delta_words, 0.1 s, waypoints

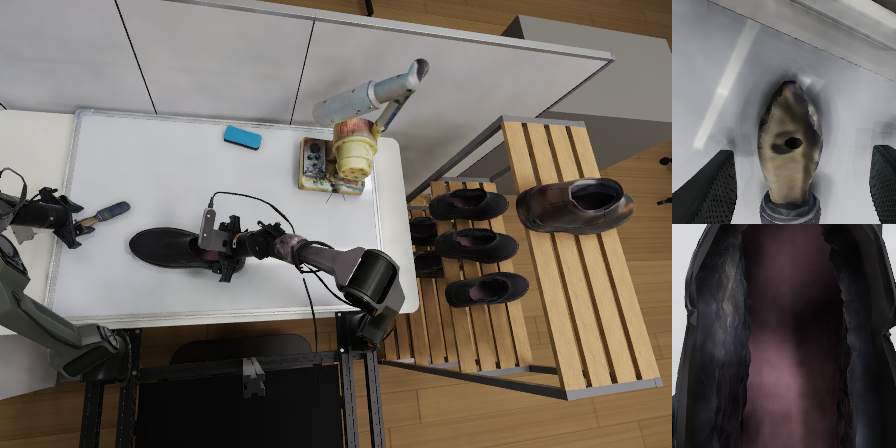R -82 957 210, -51 86 6, 7 -3 100, 75. L -423 1029 289, 31 92 23, -54 -3 84, 56. Camera 1057, 23 93 30, 97 -24 0

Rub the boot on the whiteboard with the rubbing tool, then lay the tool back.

R right 3 down 13 near 2 tipnear 2 cw 2 tipright 1 close 41 L right 6 down 2 near 2 tipnear 1 tipright 1 close 1
